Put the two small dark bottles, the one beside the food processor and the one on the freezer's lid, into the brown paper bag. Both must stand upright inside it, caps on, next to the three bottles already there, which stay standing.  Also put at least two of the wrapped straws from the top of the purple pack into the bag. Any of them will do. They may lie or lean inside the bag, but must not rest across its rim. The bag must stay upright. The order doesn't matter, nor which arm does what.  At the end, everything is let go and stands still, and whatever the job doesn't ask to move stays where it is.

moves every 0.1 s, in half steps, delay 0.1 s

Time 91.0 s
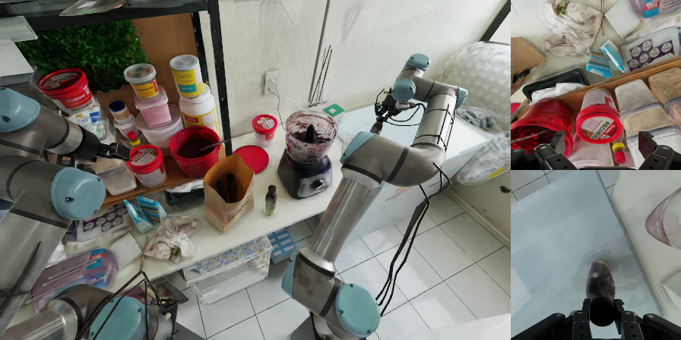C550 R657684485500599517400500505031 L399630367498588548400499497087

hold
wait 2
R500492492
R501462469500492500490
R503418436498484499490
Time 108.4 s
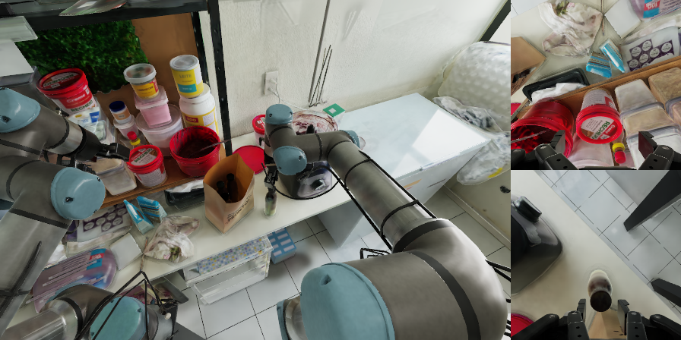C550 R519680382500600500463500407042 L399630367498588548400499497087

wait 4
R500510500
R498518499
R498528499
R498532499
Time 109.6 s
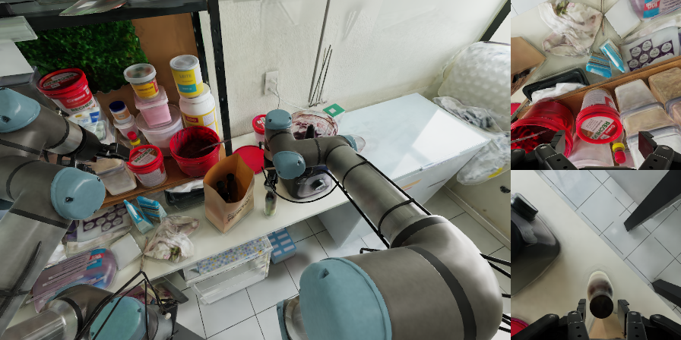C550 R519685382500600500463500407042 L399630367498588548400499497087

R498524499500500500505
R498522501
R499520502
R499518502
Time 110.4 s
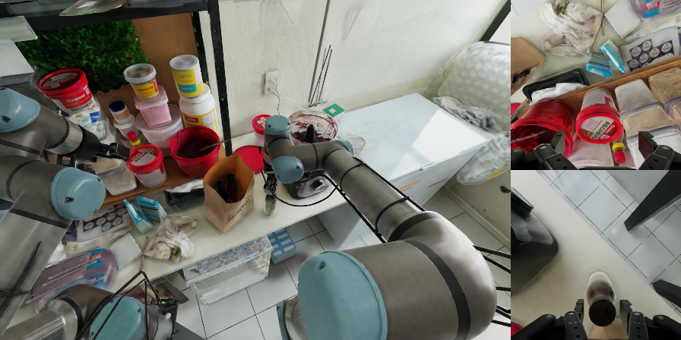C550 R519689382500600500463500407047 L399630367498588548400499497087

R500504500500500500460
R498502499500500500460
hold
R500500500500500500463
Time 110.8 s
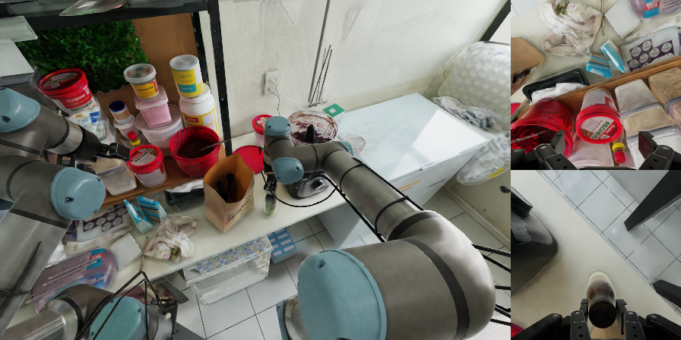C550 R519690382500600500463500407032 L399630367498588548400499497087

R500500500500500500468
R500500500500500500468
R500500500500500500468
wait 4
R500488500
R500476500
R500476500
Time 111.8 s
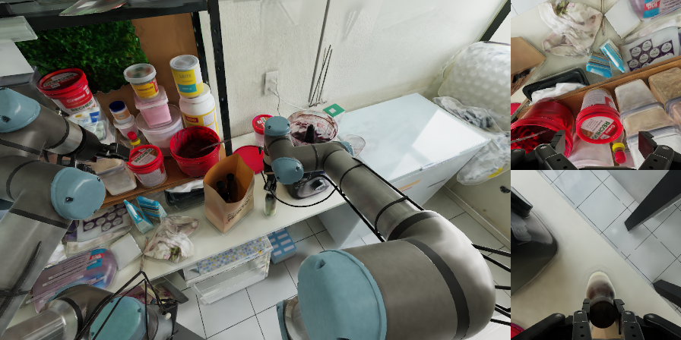C550 R519690382500600500463500407032 L399630367498588548400499497087

R499478502
R499482502
R499488502
R499492502
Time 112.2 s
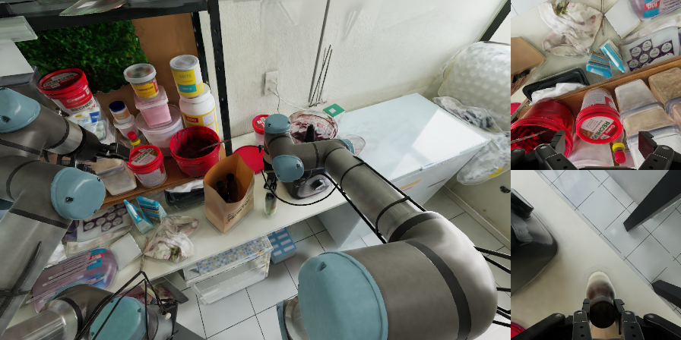C550 R519688382500600499463500407032 L399630367498588548400499497087

R499494502
R499494502
R499496502
hold
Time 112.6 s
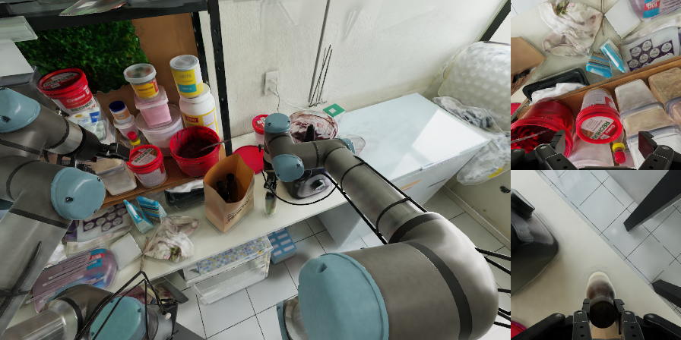C550 R519687382500600500463500407032 L399630367498588548400499497087

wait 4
R499490502500498500490
R495460511500492500490
R489414522500484500490
R483360530500476500490
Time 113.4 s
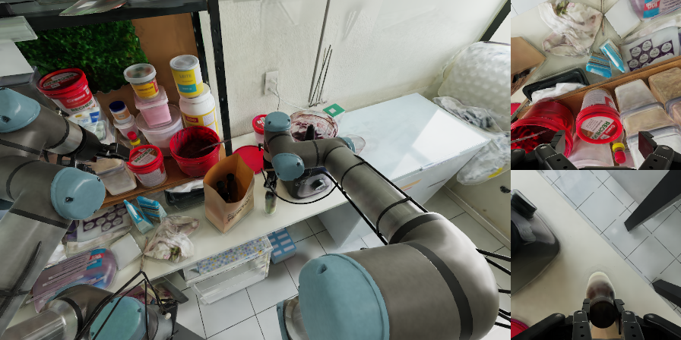C550 R519684383500600500465500406032 L399630367498588548400499497087

R478308531500468500490
R475264522500460500490
R476236503500456500490
R482290497500464500490
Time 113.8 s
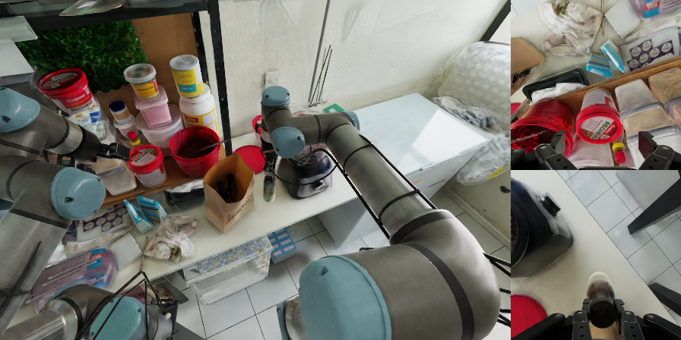C550 R516661387500600500478500402032 L399630367498588548400499497087

R486284477500464500490
R489290461500464500490
R492290450498464499490
R494308444500466500490
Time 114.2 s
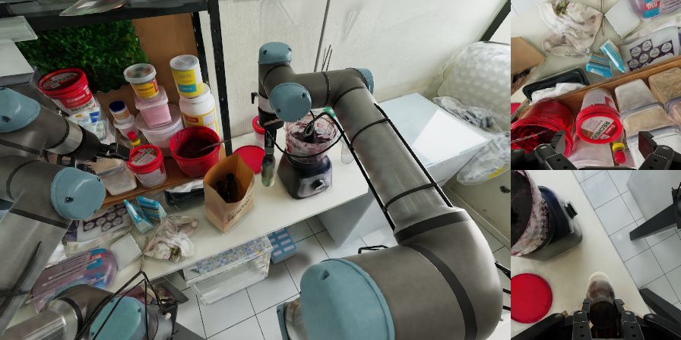C550 R514635384500600500493500400032 L399630367498588548400499497087

R497350449500474500490
R498402464500482500490
R501444477500490500490
R500472487
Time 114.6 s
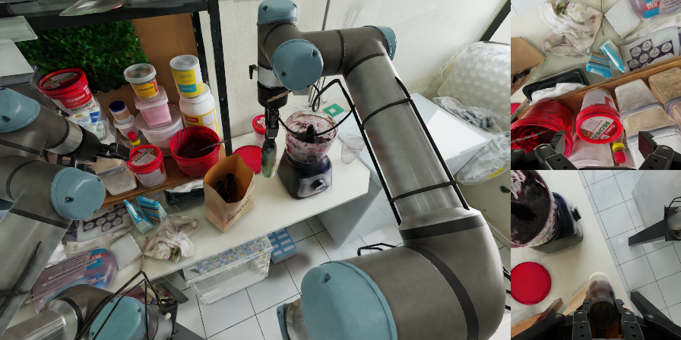C550 R514618378500600500503500400032 L399630367498588548400499497087

R500486494
R501494498
hold
hold
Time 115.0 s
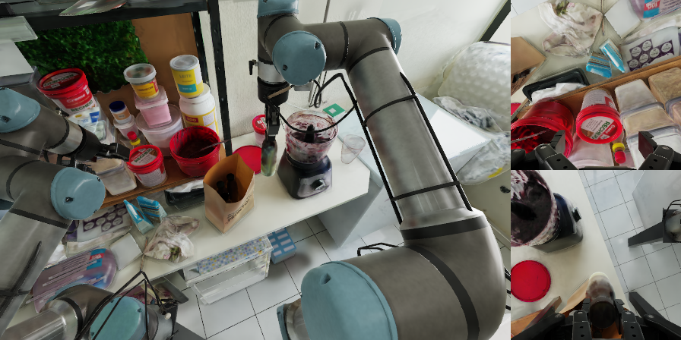C550 R514616378500600500504500400032 L399630367498588548400499497087

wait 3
R471502491498490499490
R408504466498468499490
R346506437498446499490
R330508426500440500490
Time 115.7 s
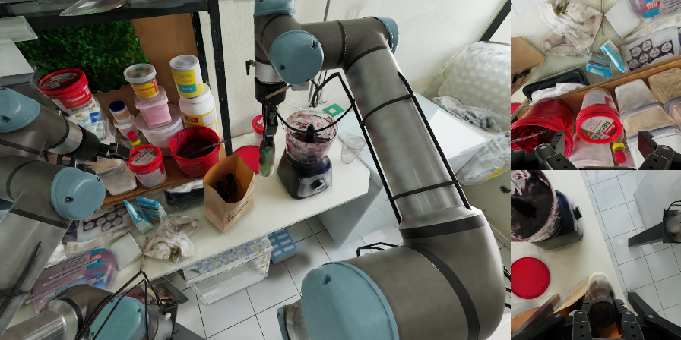C550 R508616376500600500511500401032 L399630367498588548400499497087

R363506436500452500490
R407504455500468500490
R449504474500482500490
R474502488500492500490
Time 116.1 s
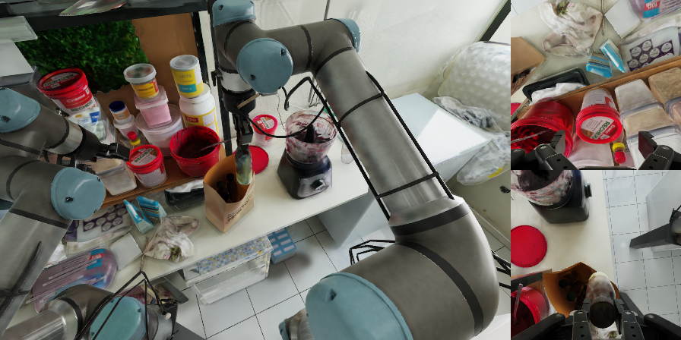C550 R492616368500600500530500405032 L399630367498588548400499497087

R487502494
R494502498
hold
hold
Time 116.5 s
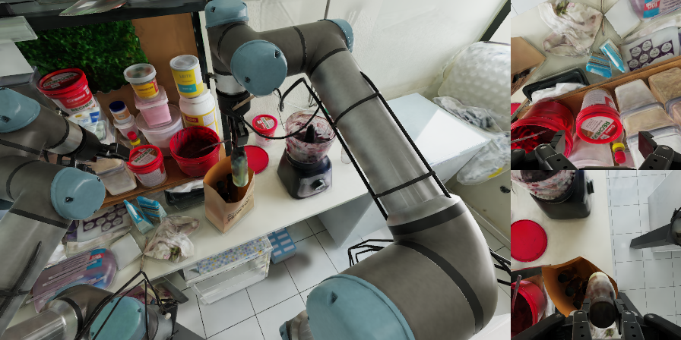C550 R491617368500600500532500405032 L399630367498588548400499497087

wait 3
R498510506
R492538520
R482580540
R474632559
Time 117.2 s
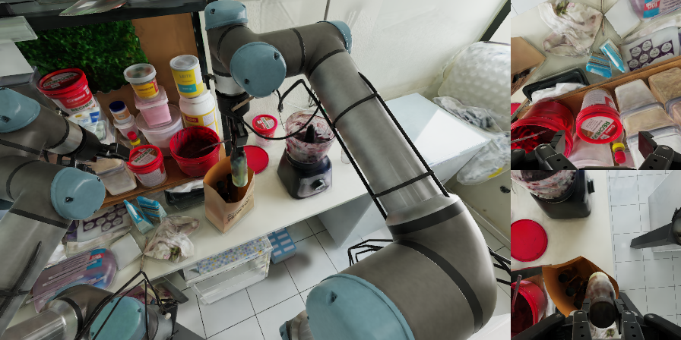C550 R490619369500600500532500405032 L399630367498588548400499497087

R468682572
R467722576
R469752568
R479700548
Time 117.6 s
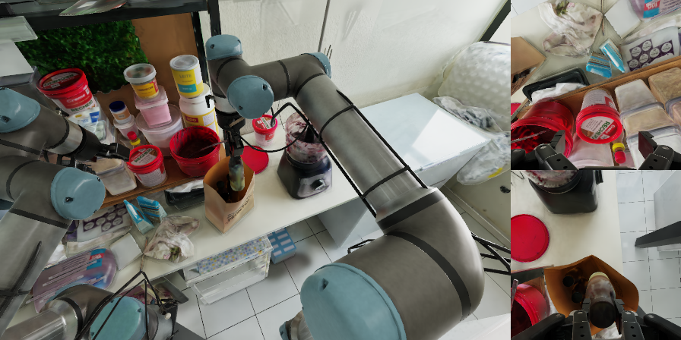C550 R486641378500600500531500405032 L399630367498588548400499497087

R485706535
R492704520
R497702511
R501686502
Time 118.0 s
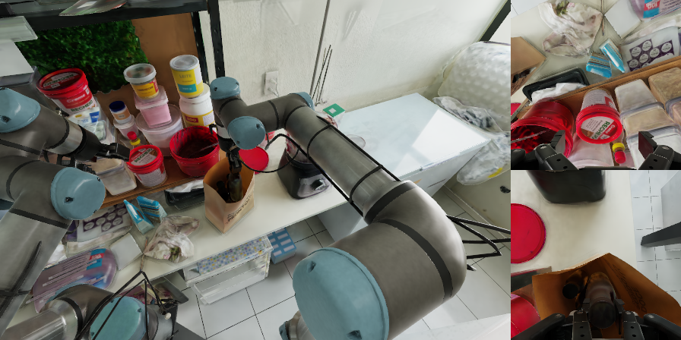C550 R484667382500600500531500405032 L399630367498588548400499497087

R503646497
R504598495
R504558495
R503530497
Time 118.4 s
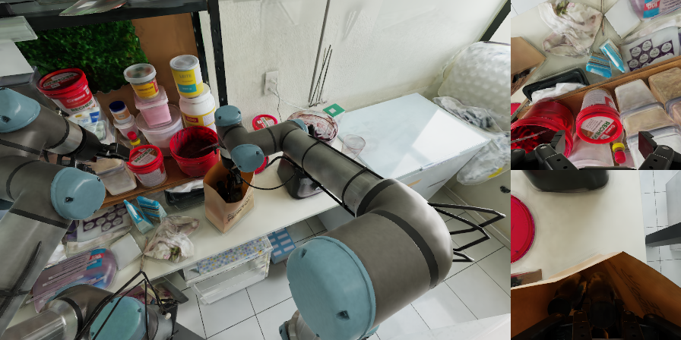C550 R485683382500600500531500405032 L399630367498588548400499497087

R501514498
R500506500
hold
hold
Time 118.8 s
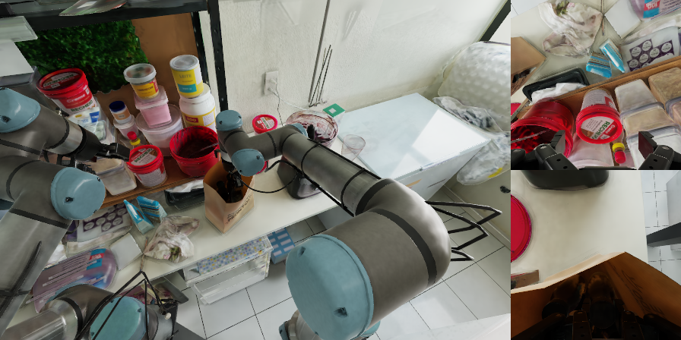C550 R485685382500600500531500405032 L399630367498588548400499497087

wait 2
R500502500
R498504499
R498506501
R498508501
R498508501
R498508499
R498508499
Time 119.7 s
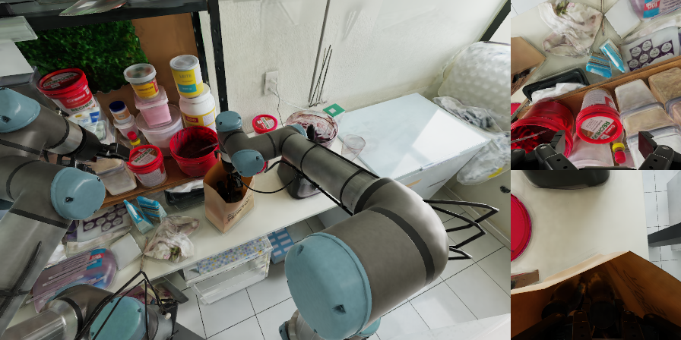C550 R485686382500600500532500405032 L399630367498588548400499497087

R498508499
R498510499
R498510501
R498508501
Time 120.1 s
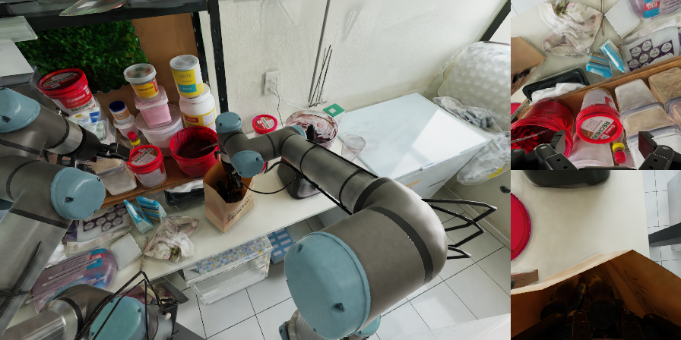C550 R484687382500600500532500405032 L399630367498588548400499497087

R498508501
R498508499
R498508499
R498506499
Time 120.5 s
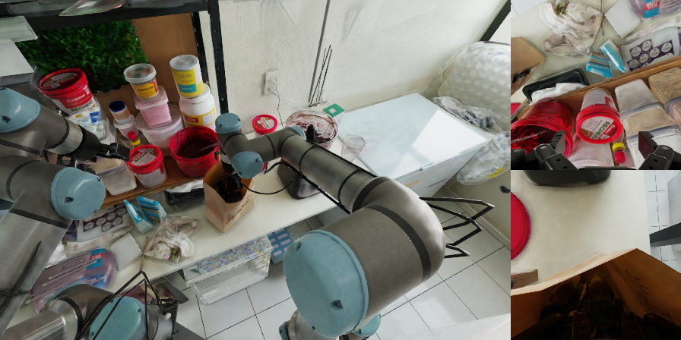C550 R484688382500600500532500405032 L399630367498588548400499497087

R498504499500500500514
R498504499500500500510
R498502499500500500510
R498502499500500500510
